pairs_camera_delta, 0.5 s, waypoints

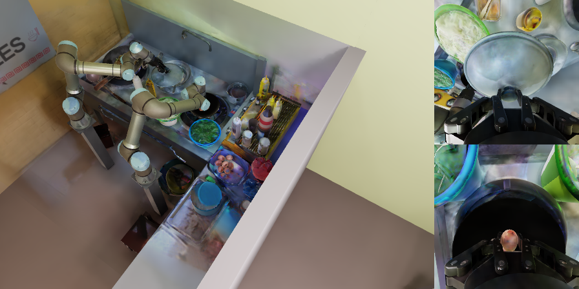R -121 -285 2434, 0 53 85, -81 -50 31, 41. L -382 -559 2308, 55 29 79, -30 -81 50, 41. Camera 1998, 0 -53 -85

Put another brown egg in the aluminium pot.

R: position x=-2 y=+25 z=+39 rotation rx=-0.2 ry=-0.1 rz=+0.1 grip=-1 | L: position x=+0 y=+0 z=+0 rotation rx=+0.0 ry=+0.0 rz=-0.1 grip=-40
